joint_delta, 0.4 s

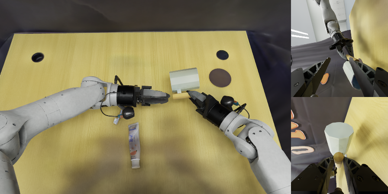R joints -105 -46 83 -105 119 25 -3, 452 -159 136, 74 63 -25, -13 -23 -97, 22. L joints 24 -56 15 -69 55 -35 52, 413 -68 183, -7 -100 -1, 17 0 -99, 59. Camera 107 7 818, 44 -1 -90, -2 -100 0

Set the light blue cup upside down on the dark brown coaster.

R684572334629275464611478 L500500500500500500500501
